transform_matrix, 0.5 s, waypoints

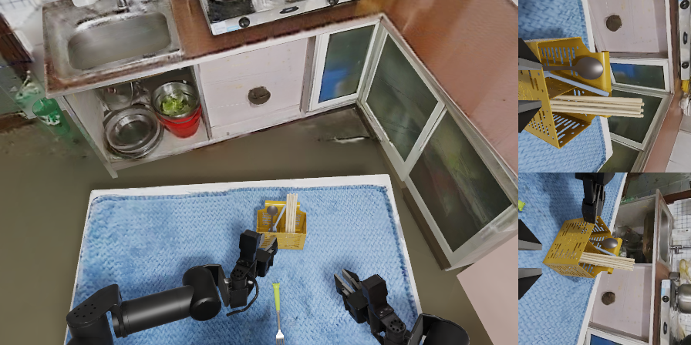R 359 -187 236, 75 43 -50, 49 -87 0, 18. L 484 8 154, 78 -35 -51, -33 -93 14, 31. Camera 67 10 1285, 50 2 -87, 3 -100 -1
right matrix: 0.435 0.495 0.752 0.359 0.244 -0.869 0.431 -0.187 0.867 -0.004 -0.499 0.236; gripper: 0.018
left matrix: 0.529 -0.332 0.781 0.484 -0.063 -0.933 -0.354 0.008 0.846 0.139 -0.514 0.154; gripper: 0.031

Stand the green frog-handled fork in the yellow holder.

right matrix: 0.436 0.495 0.751 0.359 0.245 -0.869 0.431 -0.187 0.866 -0.004 -0.500 0.236
left matrix: 0.885 -0.090 0.456 0.408 -0.026 -0.989 -0.145 -0.009 0.464 0.117 -0.878 0.114; gripper: 0.030
